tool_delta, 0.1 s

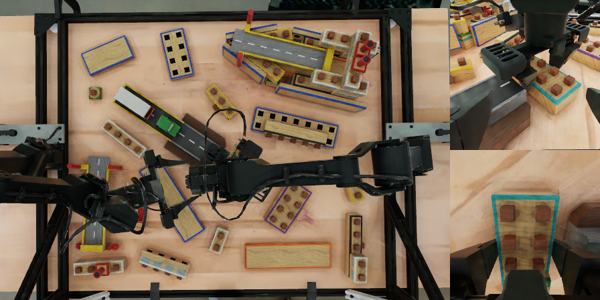R 26 834 -41, -1 100 -1, -83 0 55, 63. L -88 756 -57, 90 34 26, 28 -3 -96, 79. Camera 851, 0 100 2, 100 0 0

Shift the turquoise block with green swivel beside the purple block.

R499499500500501500512 L500500500500500500501
